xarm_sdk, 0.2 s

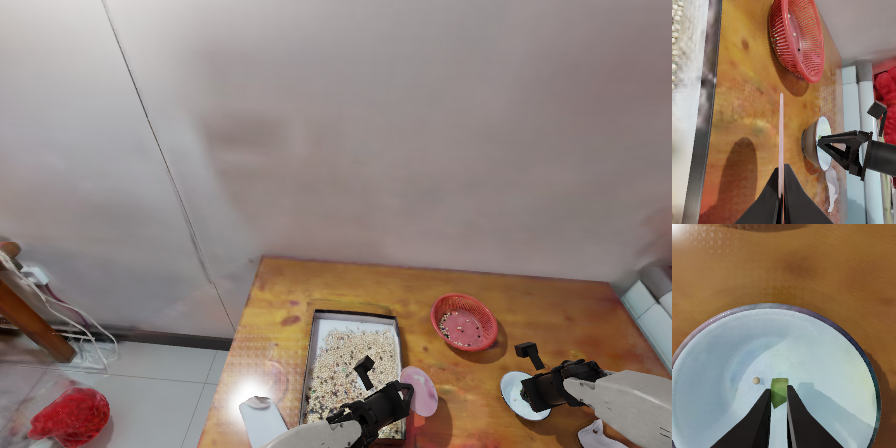R 474 -413 38, 25 7 -97, 26 -97 -1, 10. L 460 -114 105, 54 -74 -40, -2 -49 87, 2. Base. Camera 155 60 888, 74 -1 -67, -1 -100 1
right.set_servo_cartesian([473.9, -413.2, 37.6, -179.5, -15.1, 14.7])
right.set_gripper_position(93)
left.set_servo_cartesian([460.1, -113.8, 105.0, 114.8, -16.2, 28.9])
left.set_gripper_position(21)
base.move(0.0, 0.0, 0.0)

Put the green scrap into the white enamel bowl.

right.set_servo_cartesian([470.9, -411.3, 32.6, -179.5, -15.0, 15.0])
right.set_gripper_position(29)
left.set_servo_cartesian([460.1, -113.6, 104.8, 114.8, -16.2, 28.9])
left.set_gripper_position(0)
